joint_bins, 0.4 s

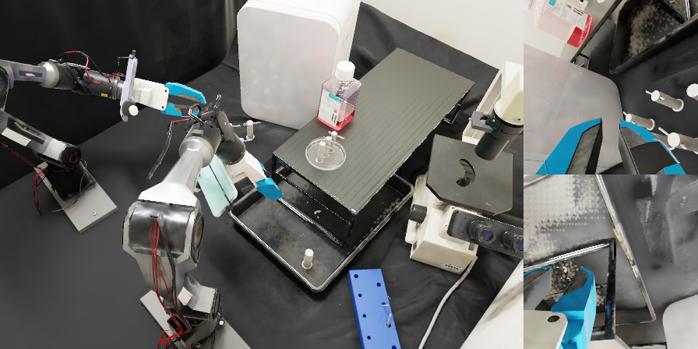R joints 38 81 -59 -25 60 25, 319 -172 111, 43 -12 -89, 37 93 5, 30. L joints 25 70 -23 90 -60 146, 345 118 178, 68 -66 -32, -53 -14 -83, 13. Camera -108 -562 904, 44 44 -79, 71 -71 0

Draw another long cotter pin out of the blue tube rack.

101 111 145 128 120 129 56 128 128 128 128 128 128 25
